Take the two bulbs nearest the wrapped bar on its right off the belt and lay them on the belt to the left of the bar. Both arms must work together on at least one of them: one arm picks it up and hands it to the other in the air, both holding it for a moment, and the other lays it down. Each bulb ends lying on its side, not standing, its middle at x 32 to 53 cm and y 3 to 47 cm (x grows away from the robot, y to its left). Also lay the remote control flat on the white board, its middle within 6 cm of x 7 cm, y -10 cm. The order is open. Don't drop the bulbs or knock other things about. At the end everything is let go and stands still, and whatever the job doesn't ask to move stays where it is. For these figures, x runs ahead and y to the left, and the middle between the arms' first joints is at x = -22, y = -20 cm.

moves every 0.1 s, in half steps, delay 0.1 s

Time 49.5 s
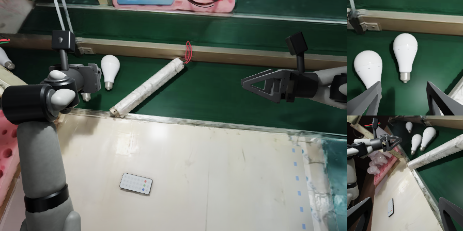C567 R536595314404521519528576558081e579549223 L434608335502567575600501496055e441593221

L510506497
L508506498
L506504498
hold
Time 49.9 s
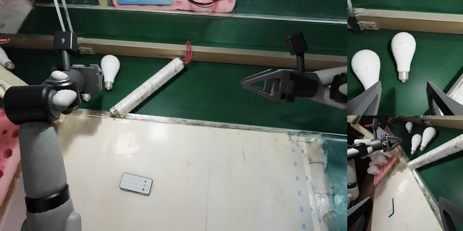C567 R536595314404521519528576558081e579549223 L435609335503567574600500495055e441593221

hold
hold
hold
hold
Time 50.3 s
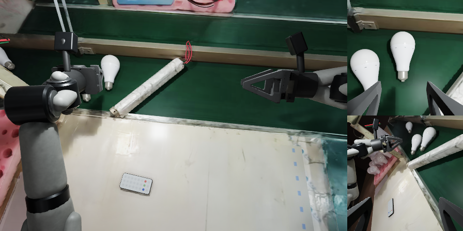C567 R536595314404521519528576558081e579549223 L435609335504567574600500495055e441593221

hold
hold
hold
hold
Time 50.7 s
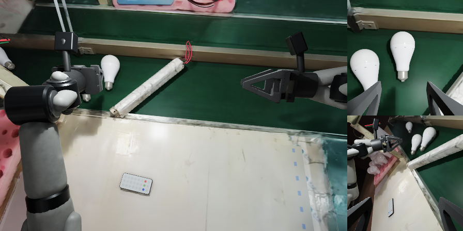C567 R536595314404521519528576558081e579549223 L436609335504567574600500495055e441593221

hold
hold
hold
hold
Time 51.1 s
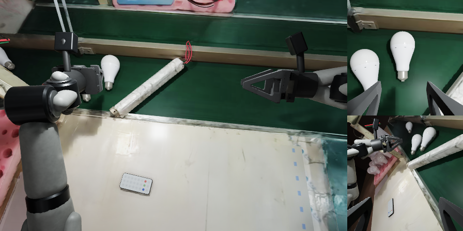C567 R536595314404521519528576558081e579549223 L436609335504567574600500495055e441593221

done
